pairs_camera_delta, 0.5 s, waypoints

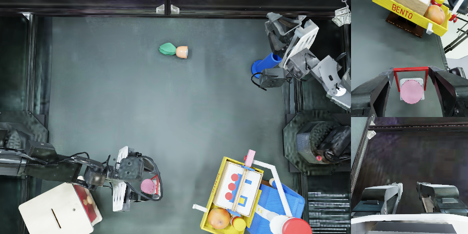R 222 -224 610, -55 -77 33, -12 -31 -94, 22. L -52 177 685, 81 28 51, -1 89 -46, 51. Camera 835, 4 -11 -99

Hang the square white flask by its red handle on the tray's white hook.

R: position x=+0 y=+0 z=+0 rotation rx=+0.0 ry=+0.0 rz=+0.1 grip=+1 | L: position x=+49 y=+34 z=-4 rotation rx=+10.0 ry=+24.5 rz=+8.4 grip=-11
